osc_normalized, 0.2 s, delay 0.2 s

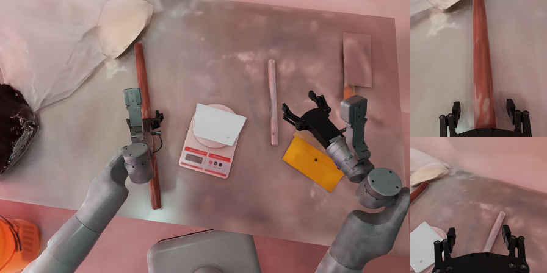R 465 -326 210, 92 25 -29, 26 -97 -1, 70. L 582 78 27, 74 -3 -67, -3 -100 1, 70. Camera 230 -39 877, 28 -6 -96, -20 -98 0

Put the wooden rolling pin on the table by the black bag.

[0.000, 0.000, 0.000, 0.000, 0.000, 0.000, -1.00, 0.001, 0.002, 0.004, 0.002, -0.006, 0.001, 1.00]
